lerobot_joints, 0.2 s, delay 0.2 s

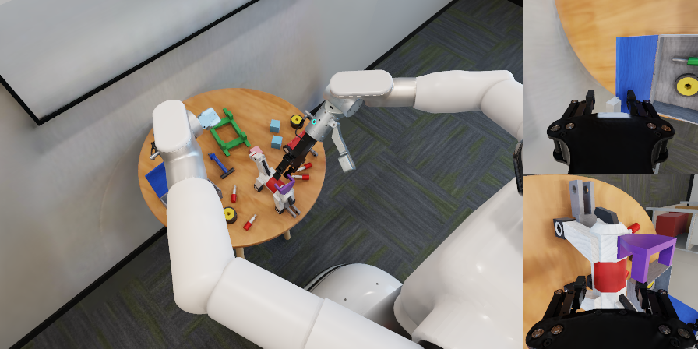R joints 66 30 -81 -68 -38 -50 21, 467 -5 98, 0 71 -71, -1 71 71, 51. L joints -87 23 104 -47 -15 26 -46, 683 231 154, 48 5 -88, -87 -9 -48, 41. Camera 134 358 932, 38 -33 -86, -64 -77 0
{"right_j1.pos": 65.9, "right_j2.pos": 30.0, "right_j3.pos": -81.4, "right_j4.pos": -68.3, "right_j5.pos": -38.4, "right_j6.pos": -49.7, "right_j7.pos": 21.4, "right_grip.pos": 72, "left_j1.pos": -87.3, "left_j2.pos": 22.8, "left_j3.pos": 104.1, "left_j4.pos": -46.6, "left_j5.pos": -15.3, "left_j6.pos": 26.2, "left_j7.pos": -46.2, "left_grip.pos": 57}

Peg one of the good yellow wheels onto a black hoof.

{"right_j1.pos": 69.1, "right_j2.pos": 33.8, "right_j3.pos": -81.9, "right_j4.pos": -75.3, "right_j5.pos": -34.1, "right_j6.pos": -40.7, "right_j7.pos": 34.0, "right_grip.pos": 81, "left_j1.pos": -91.7, "left_j2.pos": 29.8, "left_j3.pos": 103.2, "left_j4.pos": -60.1, "left_j5.pos": -16.6, "left_j6.pos": 33.2, "left_j7.pos": -47.4, "left_grip.pos": 40}
